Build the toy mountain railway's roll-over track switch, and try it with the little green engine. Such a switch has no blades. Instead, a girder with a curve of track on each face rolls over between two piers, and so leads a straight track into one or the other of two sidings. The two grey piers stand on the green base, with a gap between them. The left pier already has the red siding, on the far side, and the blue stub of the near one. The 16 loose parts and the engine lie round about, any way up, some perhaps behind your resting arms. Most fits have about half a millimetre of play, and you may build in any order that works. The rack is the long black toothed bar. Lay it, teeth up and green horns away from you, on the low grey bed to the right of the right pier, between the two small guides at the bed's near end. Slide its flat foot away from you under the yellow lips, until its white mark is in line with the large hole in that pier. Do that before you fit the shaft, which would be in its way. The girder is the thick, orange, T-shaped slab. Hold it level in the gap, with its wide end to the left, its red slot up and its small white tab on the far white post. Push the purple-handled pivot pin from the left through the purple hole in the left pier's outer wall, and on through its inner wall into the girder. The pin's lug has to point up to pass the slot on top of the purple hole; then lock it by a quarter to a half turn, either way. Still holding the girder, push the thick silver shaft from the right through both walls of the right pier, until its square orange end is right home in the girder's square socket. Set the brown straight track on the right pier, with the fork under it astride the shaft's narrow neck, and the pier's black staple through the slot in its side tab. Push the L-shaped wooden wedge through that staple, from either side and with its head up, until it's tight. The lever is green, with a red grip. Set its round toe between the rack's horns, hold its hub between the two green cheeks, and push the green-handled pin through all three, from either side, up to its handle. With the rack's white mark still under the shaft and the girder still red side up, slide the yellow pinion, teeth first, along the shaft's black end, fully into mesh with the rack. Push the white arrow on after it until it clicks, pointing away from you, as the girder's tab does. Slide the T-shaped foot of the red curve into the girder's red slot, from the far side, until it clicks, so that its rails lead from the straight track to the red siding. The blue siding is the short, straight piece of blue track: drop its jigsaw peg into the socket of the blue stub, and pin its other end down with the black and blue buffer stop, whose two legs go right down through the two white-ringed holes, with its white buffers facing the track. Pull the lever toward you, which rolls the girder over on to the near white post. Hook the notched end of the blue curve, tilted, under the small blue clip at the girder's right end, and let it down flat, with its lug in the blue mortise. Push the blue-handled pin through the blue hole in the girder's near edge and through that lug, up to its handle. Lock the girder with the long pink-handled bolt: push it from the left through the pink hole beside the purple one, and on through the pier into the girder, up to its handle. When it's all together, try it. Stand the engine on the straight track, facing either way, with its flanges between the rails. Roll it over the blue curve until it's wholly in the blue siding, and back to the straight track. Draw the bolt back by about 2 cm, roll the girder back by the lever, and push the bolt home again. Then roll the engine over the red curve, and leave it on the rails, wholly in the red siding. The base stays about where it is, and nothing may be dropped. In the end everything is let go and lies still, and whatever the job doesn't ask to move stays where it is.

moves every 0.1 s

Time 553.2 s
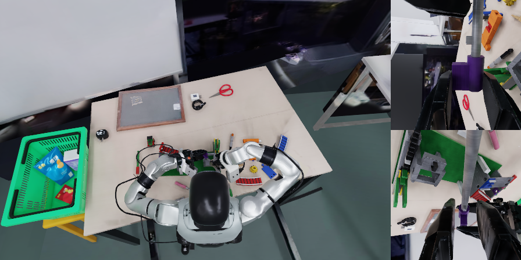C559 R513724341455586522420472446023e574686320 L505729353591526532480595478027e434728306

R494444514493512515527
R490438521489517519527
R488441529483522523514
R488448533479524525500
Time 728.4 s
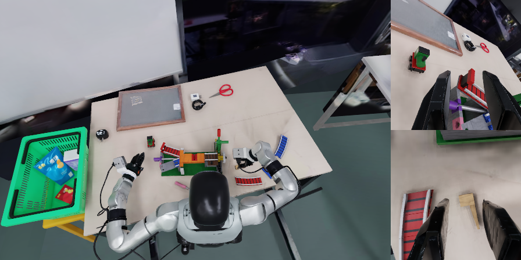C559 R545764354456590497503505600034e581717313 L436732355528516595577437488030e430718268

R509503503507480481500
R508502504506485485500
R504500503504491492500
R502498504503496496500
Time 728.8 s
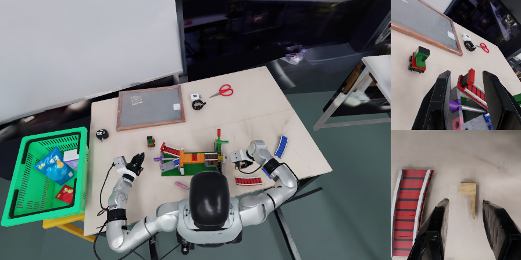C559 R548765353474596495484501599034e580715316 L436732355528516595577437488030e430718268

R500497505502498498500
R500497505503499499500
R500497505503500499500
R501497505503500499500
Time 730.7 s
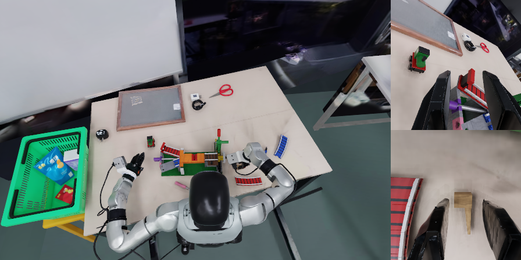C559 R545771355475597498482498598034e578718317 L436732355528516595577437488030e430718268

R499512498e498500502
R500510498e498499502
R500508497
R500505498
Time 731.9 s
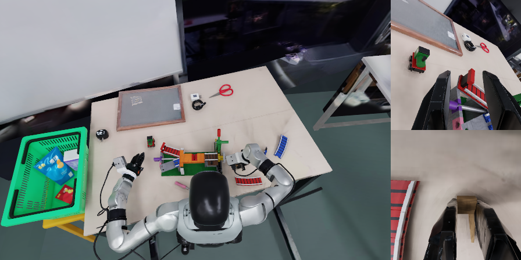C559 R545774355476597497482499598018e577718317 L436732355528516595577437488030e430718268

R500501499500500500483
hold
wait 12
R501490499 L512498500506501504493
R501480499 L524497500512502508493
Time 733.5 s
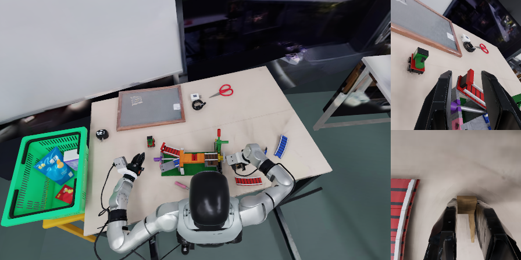C559 R546773354477597497483499599018e578718317 L438732355528513595578439486026e431720268

R495463499497503507490 L543495500520503514495
R488450503496506515490 L555494500525504518500
R481444504492511525490 L565492500529505521500
R476441505490513531490 L571492499531506523500
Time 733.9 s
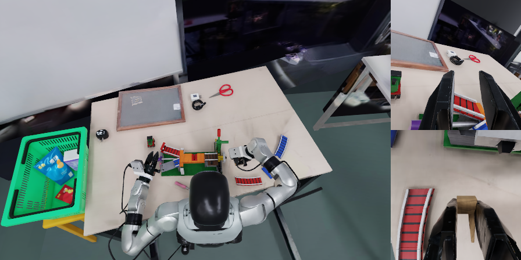C559 R543760354463593494489503599018e580714317 L452730356529493595586458471023e437732267

R475442508489516534490 L575493497532506524500
R476442508489517535490 L577493496532507525500
R475446508489517535490e502492499 L577493495532507525500
R475448507489517536490e503495497 L578495495532507525500
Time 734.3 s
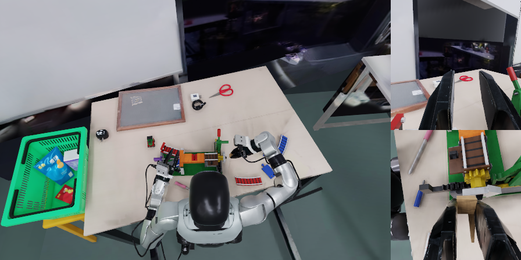C559 R534741357425566494508519598018e580712316 L477727357540463584591503458023e450747274

R475452507488517536490 L572496494529507522500
R476454507489517537490 L567496493526507520500
R476456507489517536490 L553497492520506515500
R477457507490516536490 L542498492516506511500
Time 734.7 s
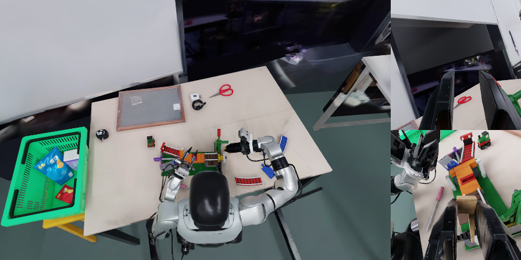C559 R526729360405531507519540590018e581716314 L496726357553452569584535460023e458752283

R475459505491515536490 L526499493509505506500
R477461506491515536490 L516498494504504502500
R478464505492515536490 L510497494501503499500
R479466506492516536490 L509496495501503499500
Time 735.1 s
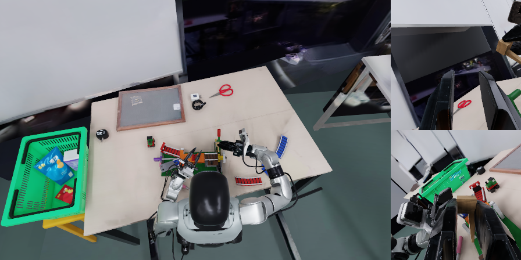C559 R518721362404493526516561578018e578728309 L499727357556451567582541460023e459752285

R480470506492517536490 L509496495501503499500
R481472506492517535490 L509495495501503499500
R484478505494515531490 L507496496501503499500
R486483504494514528490e458533484 L504497497
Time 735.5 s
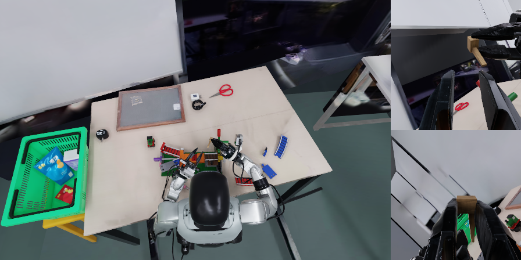C559 R511715365421461548503575566018e567742303 L501726356558451565582541459023e459752284

R489489502496510521490e463525487 L502499499
R491493501498508515490
R496494499501504507490
R496494496502501503490
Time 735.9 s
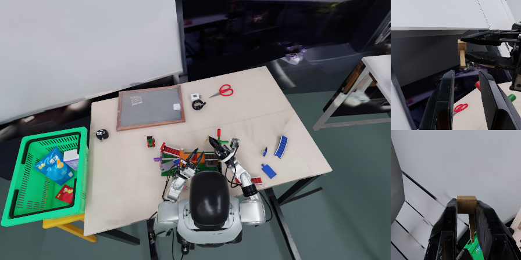C559 R510715367434452558497578562018e557748299 L501726356558450564581541458023e459752285

R496494495
R496494495503498501490
R496494495502498501490
R496494495502498501490
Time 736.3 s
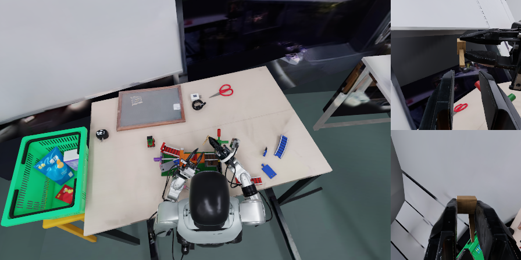C559 R509715366434452558497578562018e557748299 L501726356558450564581541458023e459752285

R497494496
R498496498
R499498499
hold
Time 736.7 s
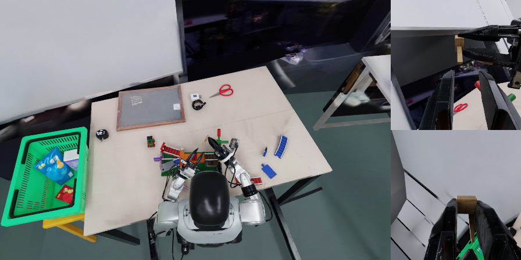C559 R509714366434451556496577563018e557748300 L501726356558450564581541458023e459752285

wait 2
L503494507500499499500
L506489513
L508489516
L508490514500499500500
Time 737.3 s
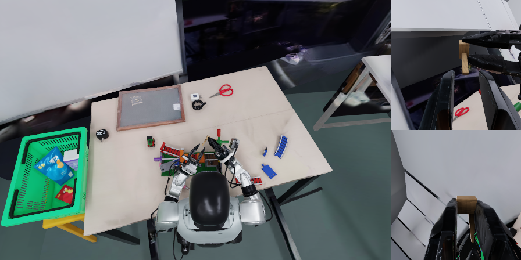C559 R509714366434450556496577563018e557748300 L503722360557449564582540459023e461753289

L507493511
L506496508
L504499506
L503499504
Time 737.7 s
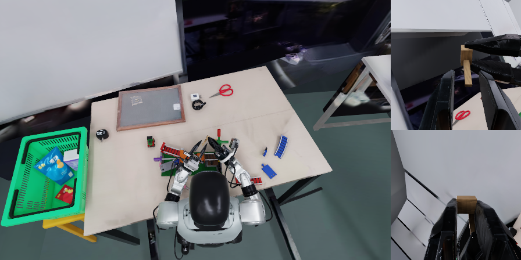C559 R509713366434450556496577564018e557748300 L505720362557449564582540459023e463753292

L502500502
hold
hold
hold
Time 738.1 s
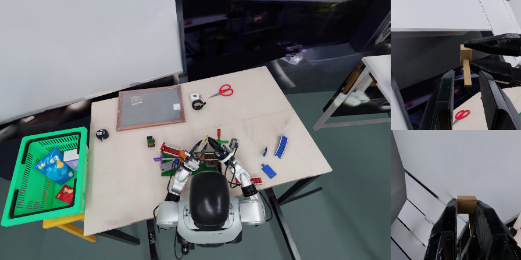C559 R509713366434450556496577564018e557748300 L505721362557449565582540459023e463753292

L500500501500500500478
L500499501500500500478
L500499501500500500491
L500500500
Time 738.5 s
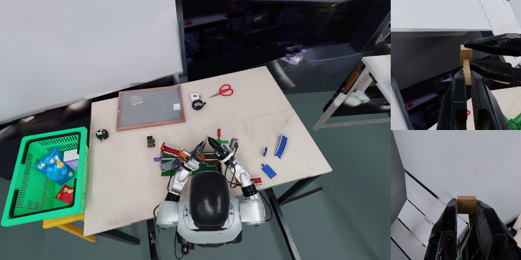C559 R509713366434450556496577564018e557748300 L505720363557449565582540459005e463753292

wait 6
R500500500500500500516
R500500500500500500516
R500500500500500500513
hold
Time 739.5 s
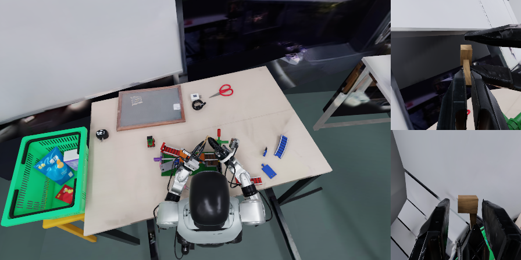C559 R509713366434450556496577564033e557748299 L505721363557449565582540459005e463753292

hold
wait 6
R507505494
R514510488
R515510487506499493500
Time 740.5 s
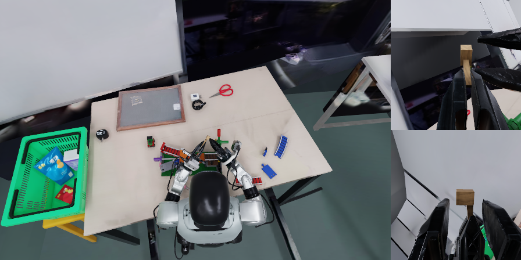C559 R511716363433451556497577564033e560748297 L505720363557449565582540459005e463753292

R511506488511498488500
R506503491519497479500
R503502494523496473500
R503502497525496469500
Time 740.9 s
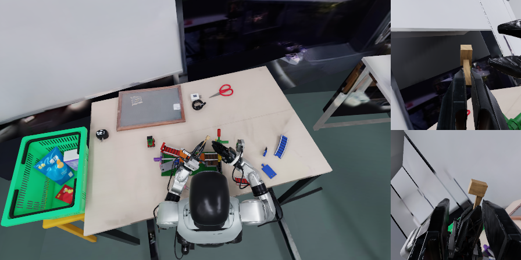C559 R513715359421455542507561579033e567744299 L505720363557449565582540459005e463753292

R504504498525497469500
R505503499526497469500
R505503500526497469500
R506502501526498469494
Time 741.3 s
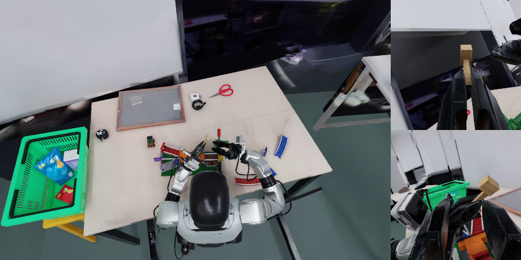C559 R513715357404481523519522596032e575735306 L505720363557449565582540459005e463753292

R506502501526498470494
R506501500527498470500
R506500499528497470500
R506499500528497470500
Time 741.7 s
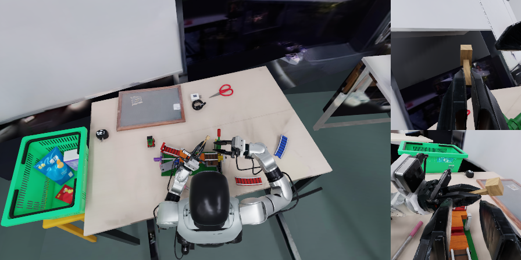C559 R513716355402507516515488598028e579726310 L505720363557449565582540459005e463753292

R506499500528497470500
R507499501528498470500 L500502497500503506496
R507499501528498470500 L501503494499506513496
R507497502528498470500 L501506490498511522496
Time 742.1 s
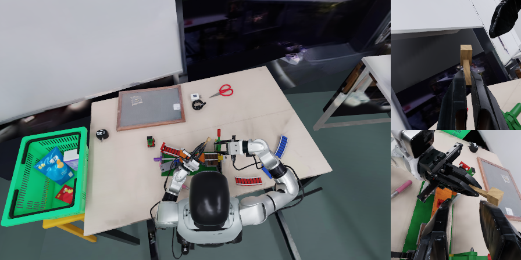C559 R514716353409538517497453588028e582716312 L506721361563454562577547457005e460752292

R508497503527498470500 L500506488497514526496
R508497504525499472500 L500506488497514527496
R508498504523499475500 L500503488497513525496
R508498505518500481500 L499503492497510519496
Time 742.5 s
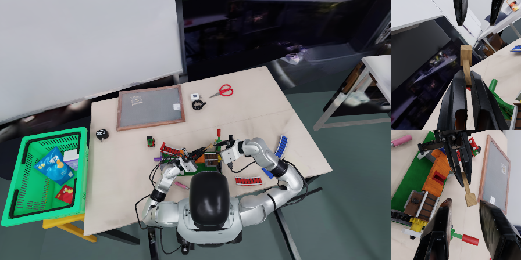C559 R515715352425560527471433569028e582707314 L506724356584481550548567444005e448747295

R507498506514501486500 L498502494498508514496
R506497507508503493500 L497500498498504507496
R505496507504504497500 L496499501499501503496
R505495508502504500500 L497497503
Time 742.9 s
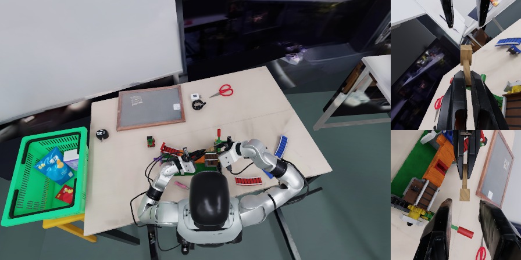C559 R516716351432566532461431561028e582704315 L506725354590493543535571439005e444744297

R505494508502503501500 L497497503
R505494508502503501500 L496498503
R505494508502503501500 L496498503
R504495508502504501500 L497499503
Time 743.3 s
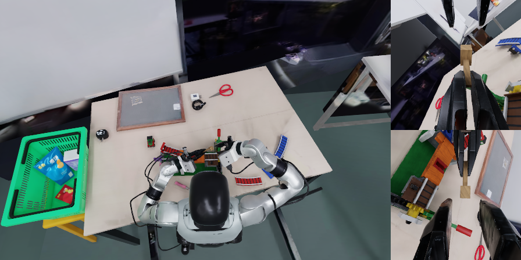C559 R516716352433566533461430560028e582704315 L505725354590493544535571440005e444743297

R503496505501503501500 L498500502
R502498503
R500499501
R500500501
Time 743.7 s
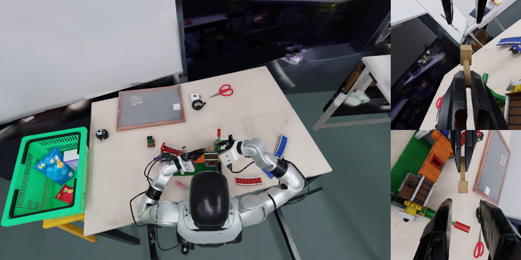C559 R517715353433565535463430561028e582704315 L505724355589493544536571440005e444743297

hold
hold
R495506502
R490510503
R489511504
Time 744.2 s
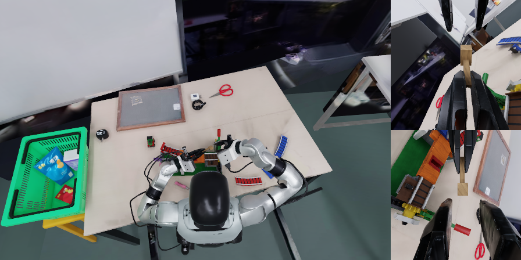C559 R515717354433565536464430561028e581705316 L505725355589493544536571440005e444743297

R491509503
R492508501
R492507501
R493506500
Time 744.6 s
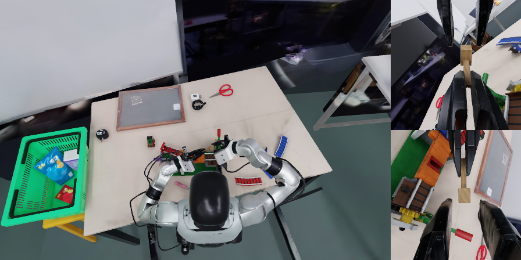C559 R513719355433565536465430562028e580706318 L505725355589493544536571440005e444743297

R493505500
R493504501
R494503500
R495503500
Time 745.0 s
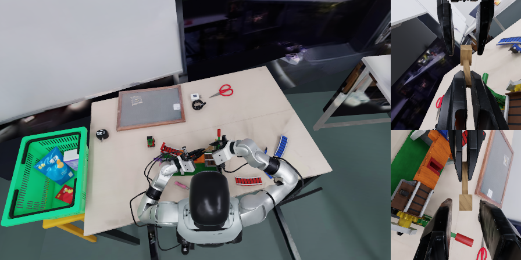C559 R511721356433566535464430562028e579707319 L505725355589493544536571440005e444743297

R497502500
R497500499
R498499499
R498499499
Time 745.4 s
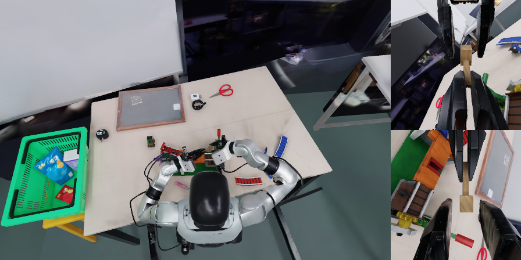C559 R511721356433566536464430562028e579707319 L505725355589493544536571440005e444743297

R498499499501499500472
R498499499501499500472
R499499499501500500486
R499499499500500500489
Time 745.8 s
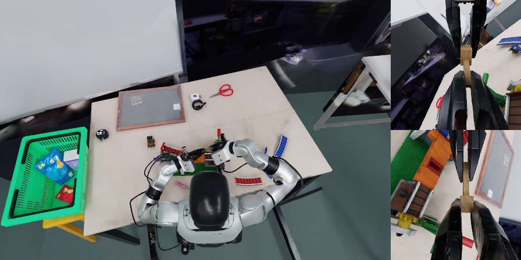C559 R511721356433566536464430562011e579707319 L505724355589493544536571440005e444743297

R499499499500500500489
R499500499500500501489
hold
hold
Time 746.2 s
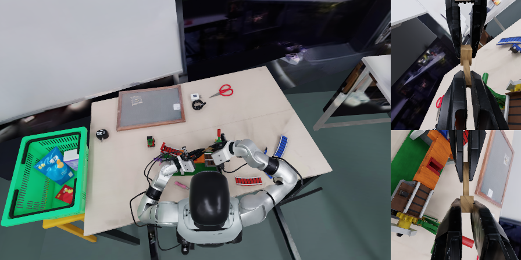C559 R511722356434566536464430562011e579707319 L505725355589493544536571440005e444743297

hold
hold
L501500500500500500517
L500500500500500500517
L500500500500500500512
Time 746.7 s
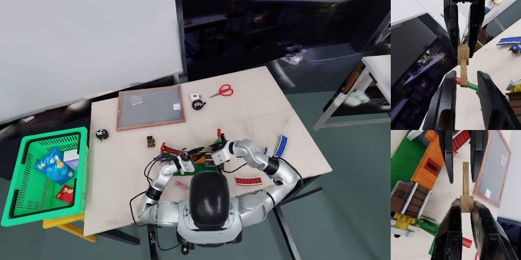C559 R510721356433564537465429561011e579707319 L505725355589493544536571440020e444743297

hold
hold
hold
hold
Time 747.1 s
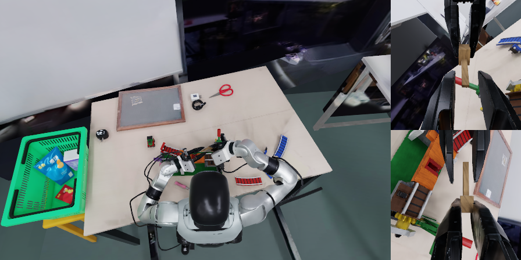C559 R510721356433565536465429561011e579707319 L505725355589493544536571440021e443743296

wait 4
L492501496
L484502492
L471503491495498499500
L463503493491496498500
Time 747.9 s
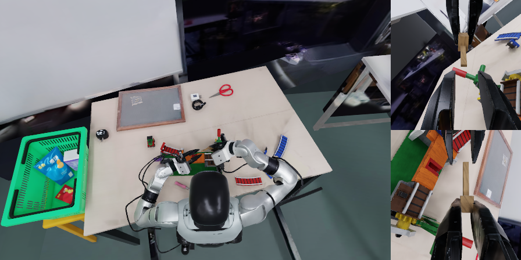C559 R510721356433565536465429561011e579707319 L498727353588496547537569437021e440741291

R506508499494502498490 L451506496483493497509
R511516498487505497490 L443507499478491496509
R519526497478510496490 L437508498475489494505
R524532497472514495490 L434508497475488493500
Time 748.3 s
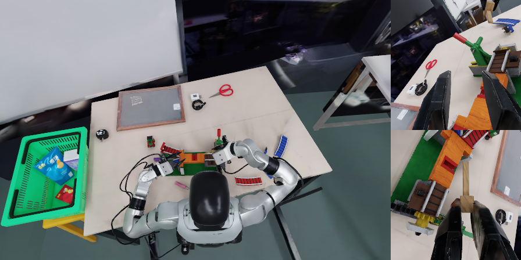C559 R513726355436571530465439571011e579707319 L481731351584506554544552427029e434735282

R527536496468517494490 L434507492476487491500
R527537496467519494490 L433505490478486491500
R525533497471519495490 L434502486480486490500
R522529497475517496490 L434500485482485490500
